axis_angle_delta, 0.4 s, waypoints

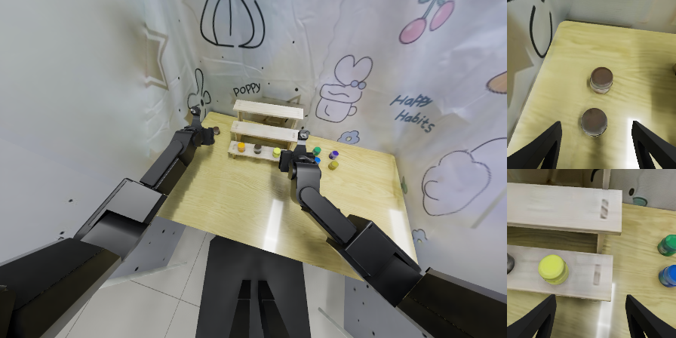R 523 -118 125, 77 -4 -64, -6 -100 -1, 60. L 661 244 86, 77 -7 -64, -9 -100 0, 59. Base. Camera 218 26 573, 48 0 -88, 3 -100 1

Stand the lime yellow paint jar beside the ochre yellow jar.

right position: 1.3 5.2 -0.2; rotation: 0.05 -0.40 0.92 1.1; gripper: 6.0
left position: 0.0 0.0 0.0; gripper: 6.0
base: 0.0 0.0 0.0
